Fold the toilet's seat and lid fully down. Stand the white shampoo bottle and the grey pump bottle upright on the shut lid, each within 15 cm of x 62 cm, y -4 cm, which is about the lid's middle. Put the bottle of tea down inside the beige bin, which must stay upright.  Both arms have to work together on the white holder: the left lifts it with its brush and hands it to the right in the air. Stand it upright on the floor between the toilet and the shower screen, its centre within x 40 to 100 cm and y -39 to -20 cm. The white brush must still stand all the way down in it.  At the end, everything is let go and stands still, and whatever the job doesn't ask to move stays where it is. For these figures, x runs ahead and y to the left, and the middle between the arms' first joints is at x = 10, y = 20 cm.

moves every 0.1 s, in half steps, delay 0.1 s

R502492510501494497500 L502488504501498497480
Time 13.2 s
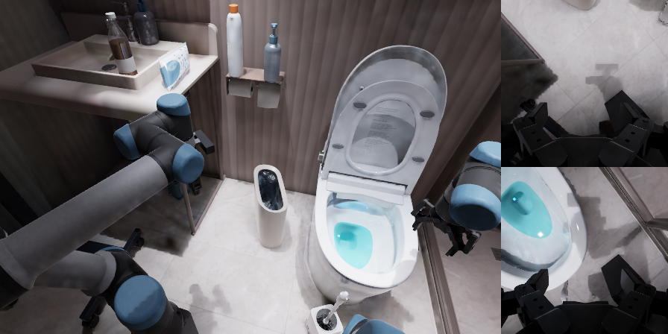C542 R622659350499600497554498416085 L453656400500600501554501416085

R502486521500488496500 L506476508503496497480
R506464550502472488500 L513440520507492491480
R509446577504456483500 L518408531509486485490
R512420608505438476500 L520368546515480478493
R515400635505424472500 L521338559518474475500
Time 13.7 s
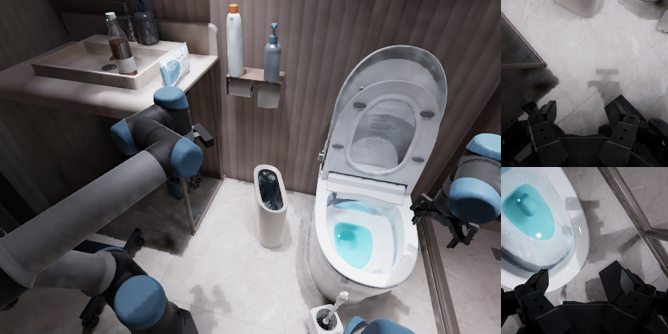C542 R623655355503600499562497422085 L454650402503600504556501417065

R515384655505414467500 L512318573521470473500
R515372666506408465500 L503308584524466470500
R512364674506406463500 L486306593525462472500
R510360679506404463500 L469308600527460471500
R509358681505404461500 L451314608528456473500
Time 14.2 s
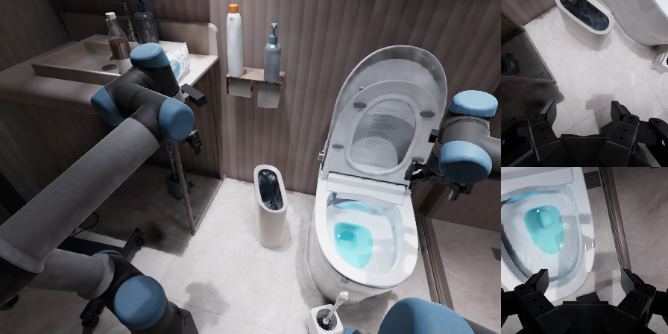C542 R626638378519598507588486455085 L456623413516597517568502427065

R507358682505406461500 L435320613528456475500
R505358683505406461500 L418330618529454477500
R505358683507408460500 L404338622530454478500
R503358684507408460500 L391348626531452480500
R502358686507410460500 L381354628531452480500
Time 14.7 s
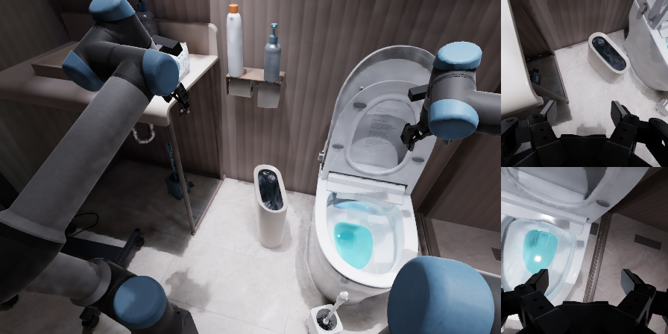C542 R627616405531592523595468500085 L446595430523590536583501445065

R500362687507410460500 L370364628531452482500
R499364690507408460500 L364370629532452484500
R498368693509408459500 L357376629531454487500
R496372693509406459500 L353382629532454488500
R497380695510406458500 L349386629533454490500
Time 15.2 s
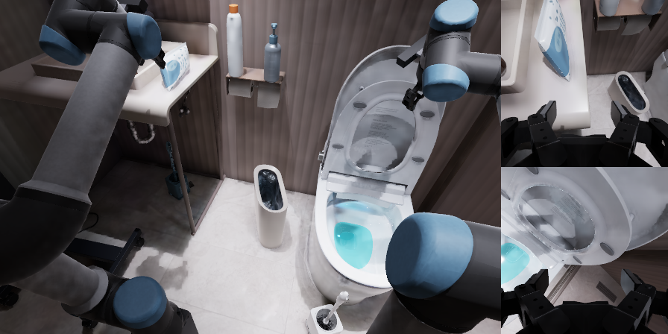C542 R628594433534584543576449540085 L427574449519581556594501467065

R497386695510406458500 L344388628534454492500
R496402683509410461500 L342390629534456494500
R497416669508416464500 L341392627534456494500
R498438636507432471500 L351400619533460496500
R499458605504448479500 L360408610532462497500
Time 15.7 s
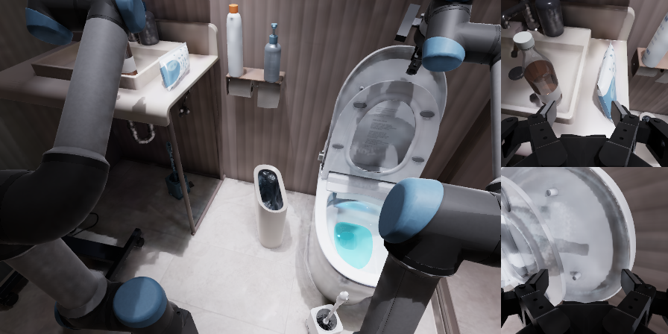C542 R628577461525575561538434565085 L405556468507568573599501490065

R501478567503466486500 L388430590525470498500
R500490541501480491500 L413448570519478498500
R501500522500490496500 L442468547511486500500
R503504512 L464484528506492499500
R502506506 L479496518
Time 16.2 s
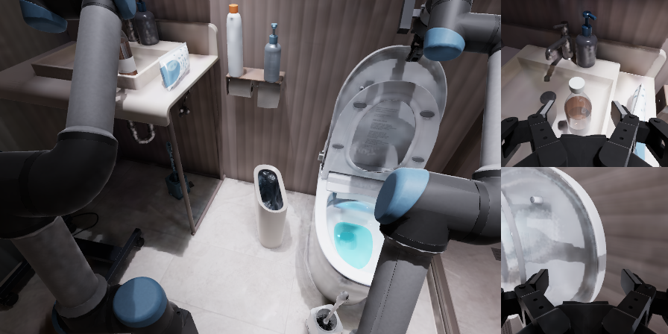C542 R627572471520572567520430569085 L390545480497558581600500504065

R502506504 L487502510
R502506504 L492506508
R501504502 L494506507
L496506506
L497506503
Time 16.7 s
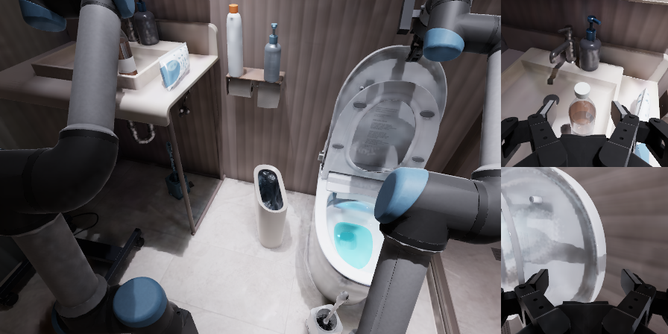C542 R628573472519572567520430569085 L388544481496557582600500505065

L499504503
hold
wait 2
R503508507 L498508512500500500490
R504516514 L498514525500500500490
R509534531 L495534554500500500490
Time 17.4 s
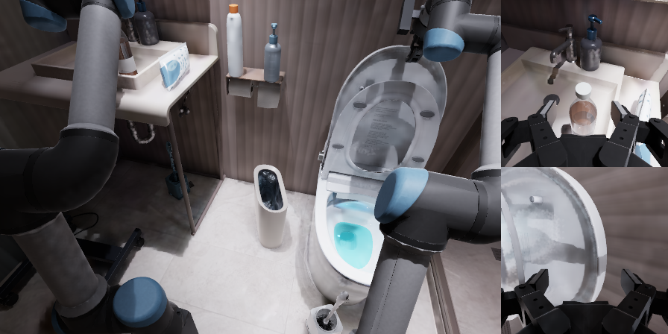C542 R628573472519572567520430569085 L387545482496557582600500505065

R514550546 L493550579
R516558552 L493554586
R515560555 L493554586
R515560555 L495546574
R514558553 L496538561
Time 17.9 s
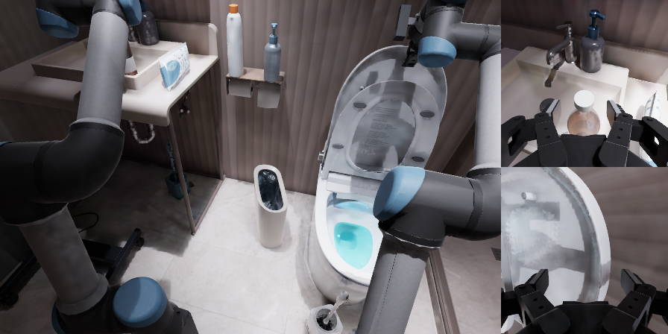C542 R630579478519572567520430569085 L387552493496558582600500506055

R512552547 L499526542
R510544539 L500516526
R506530528 L499508513500500500460
R503518518 L501502506500500500460
R500510511 L502500504500500500460
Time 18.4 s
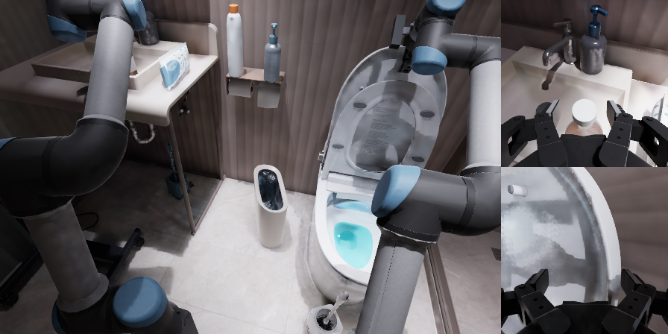C542 R632587484519572567520431569085 L386556499496558582600500506055

R499504507
R498502505 L501498502500500500460
R497500503 L502498499500500500472
L502498499500500500472
L502498499500500500473
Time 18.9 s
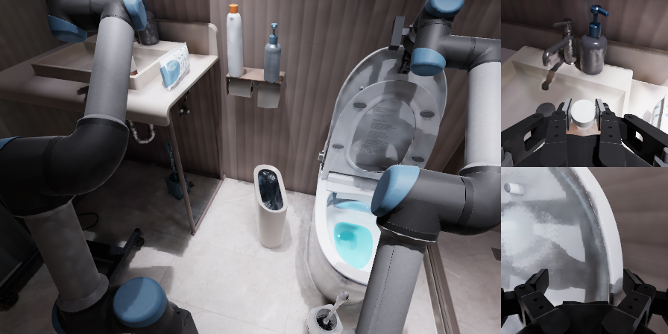C542 R632588485519572567520431569085 L386556499495558582600500506027

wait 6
R496498486498500501500 L500486500
R493498475496500502500 L499472498
R486496447493500503500 L499448498
R479490422490500502500 L498426496
R472488401486500504500 L510430472500504500490
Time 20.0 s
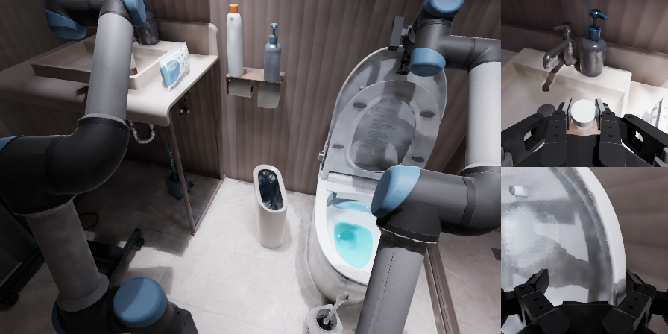C542 R631588483519573566520431570085 L386553499495558582600500506027

R468488385483500505500 L521438447500508500490
R464490365479500507500 L541452404501514502490
R459490350475500507500 L560462365501520502490
R453494331469500509500 L580464333501526502490
R449496315465500511500 L597470312503530501490
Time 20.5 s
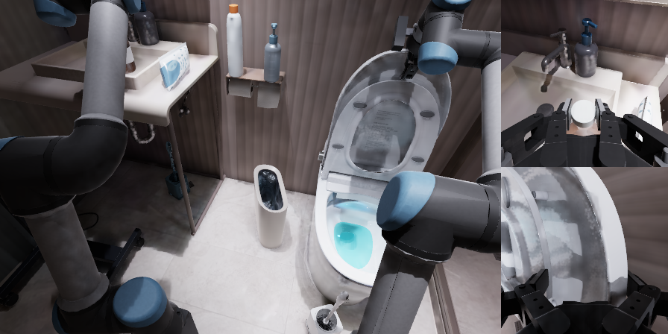C542 R626586466517579559522439576085 L390545490499558581600500501027

R444504300462500512500 L618480310503532501490
R442510290461500510500 L634490311503536501490
R441522283463500510500 L652502323503538501490
R441530282465500511500 L666512335503540501490
R441542283469500509500 L678526353503540501490
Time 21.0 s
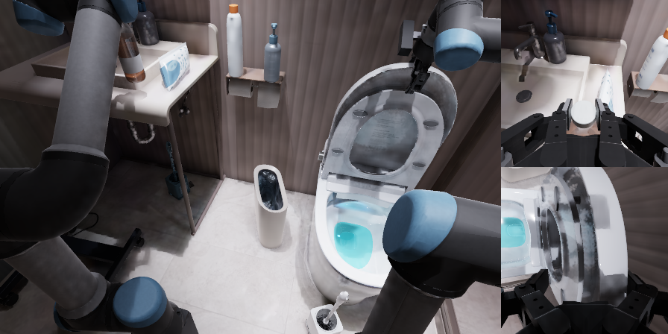C542 R617587437513589543525455586085 L409543465513558580599500484027

R441552283473500507500 L687536367503542501490
R443562287477500508500 L694546384503542501490
R442568290481500506500 L697554397503542501490
R443570292485500505500 L699562412503540501490
R444570293486500504500 L701568422504540500490
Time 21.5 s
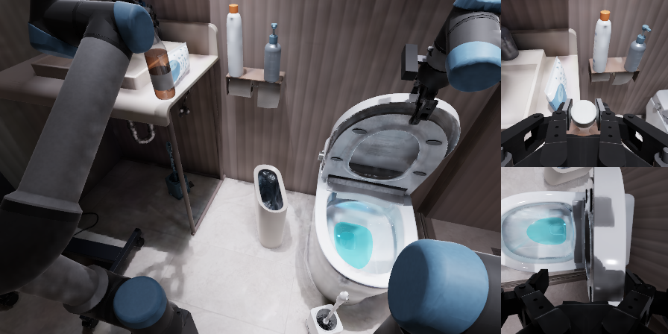C542 R608594406509595530526468591085 L438550447529558576593501463027

R463552303490500502500 L702576433504538500490
R482534312493500503500 L703580441504538500490
R509518348498510512500 L703586450502538499490
R527508381505518517500 L702588454502538499490
R540510426513534531500 L700592459502536499490
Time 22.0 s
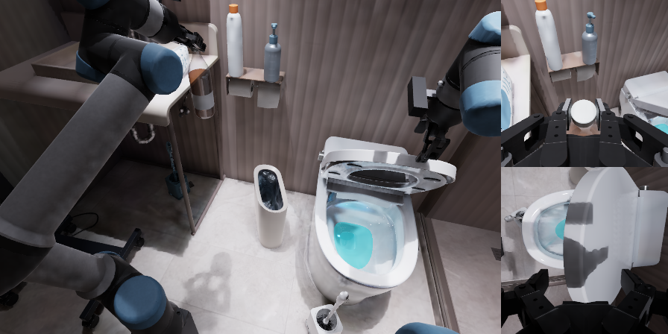C542 R604601378507596526528473592085 L469562438544557569584502445027

R549514462518546542500 L699594462502536499490
R555520487525556552500 L696598465502534499490
R559522501527564558500 L698602469502534499490
R563524510529568562500 L699610471503534501490
R565524513530570563500 L698614473503532501490
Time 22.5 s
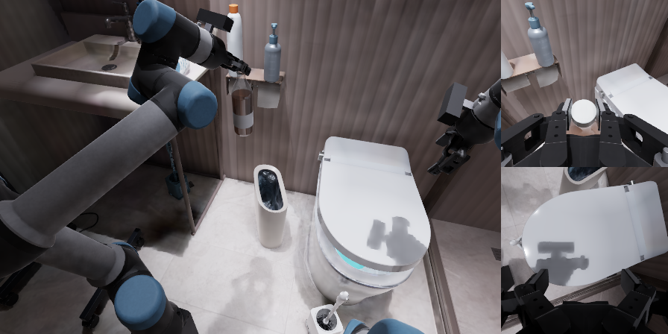C542 R611603372493593535554474580085 L499576433556557560572502431027

R565524515530570563460 L697618472503532501490
R566524517530572563460 L695620472501532502490
R562522517528566560460 L693624469501532502490
R559520516526562556490 L692626465500530500490
R547516512522550545460 L690628461500530500490
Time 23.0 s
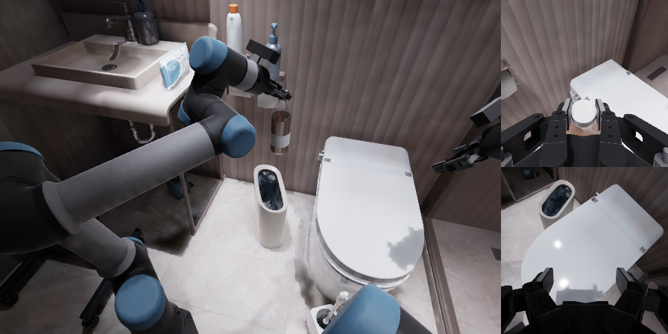C542 R621607374480582553585488551067 L529593429565556551559503420027

R536512508517538534469 L688630456500530500490
R524506505511526521483 L685632449503528501490
R514504503507514512485 L680634442503528501490
R507502501505508507493 L672634434503526501490
L664632427501524502490
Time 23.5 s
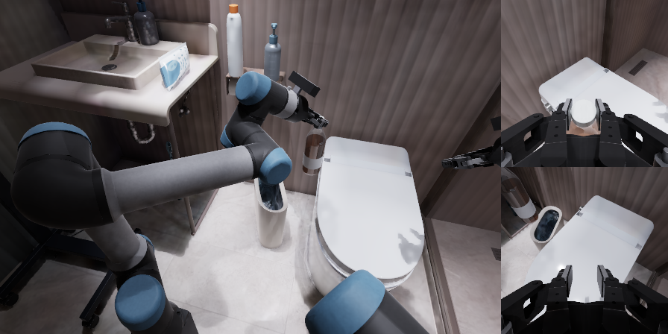C542 R626609376478574564594499534030 L557611423572556541547504412028

L638620432501520502490
L613608438500516500490
L581592454500512500490
L555578465500508500490
L534570479
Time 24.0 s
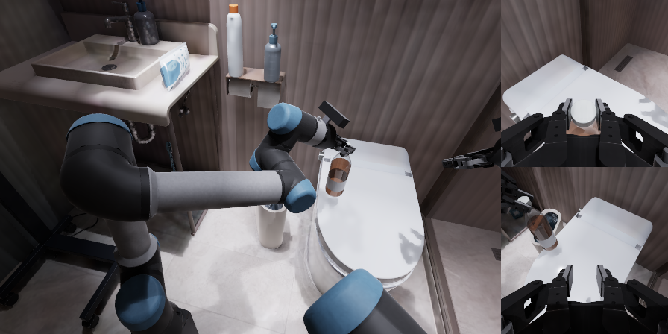C542 R626609376478573565595500533029 L577628413576556534538504408028

L522564486
L513558490
L508554494
L503540497
L501528497
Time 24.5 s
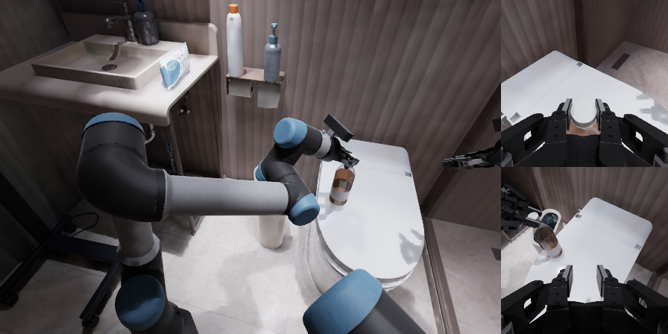C542 R626609376478573565595500532029 L581637411576556532536504407028

L500518500500502500525
L500512500500500500525
L500510500500500500525
L498508501501500502525
L498508501499500507519
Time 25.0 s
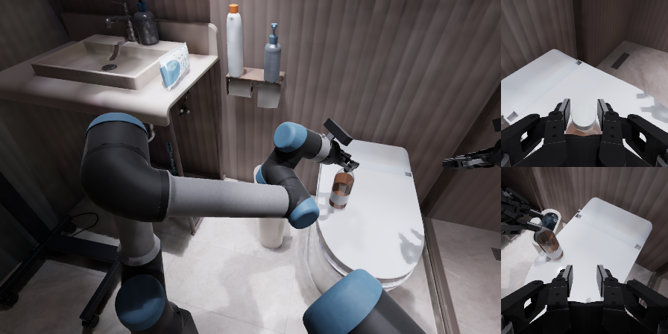C542 R626609376478573565595500532029 L581639411577556532536504407040

L497506499497500512500
L497506499490500526500
L497502499485498537500
L495498498479498553500
L492494497474496566500
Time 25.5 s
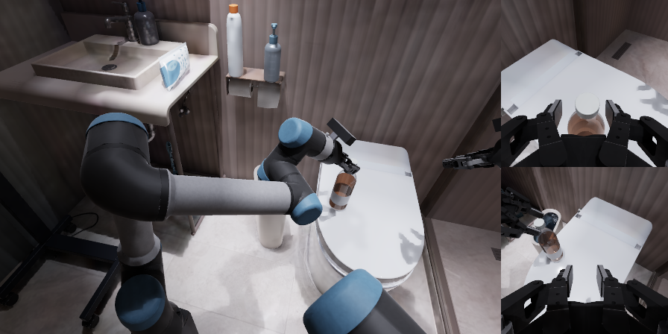C542 R626609376478573565595500532029 L581641411571564530536505407052

L489492496472496575500
L489494494468496581500
L486496493467496586500
L486496493466496587500
L486496493469496581500
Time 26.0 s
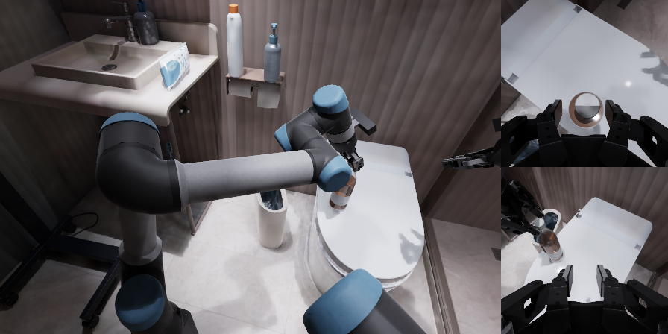C542 R626609376478573565595500532029 L581641411540590520536504407052

L486496493473496573500
L487496495477496558500
L489496496482498545500
L492496497489498529500
L496498500493498518500
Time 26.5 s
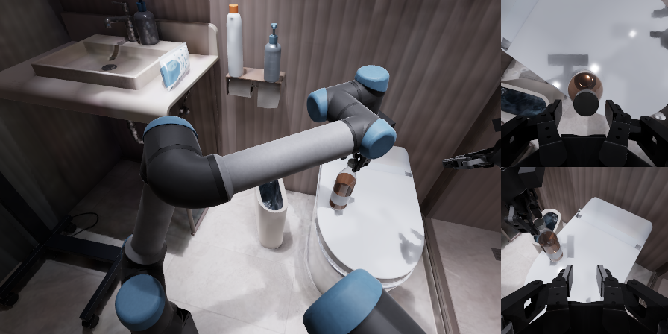C542 R626609376478573565595500532029 L579641410506600507536505407052

L496498500496498511460
L496500502498498505460
L498500501499500503460
hold
L498498501500500500461
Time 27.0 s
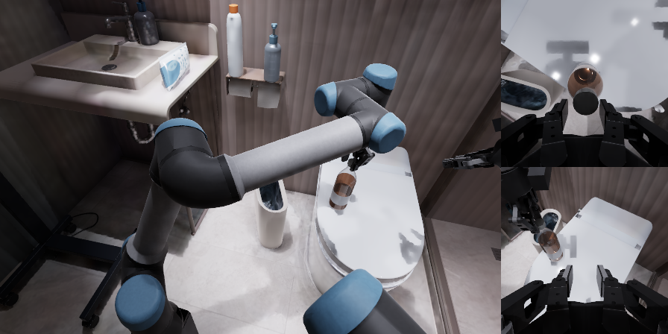C542 R626609376478573565595500532029 L579641409500600505536505407033

L498500501500500500472
L498500501500500500472
L497486503500500500473
L497472503
L477460518
L458452533500504500490
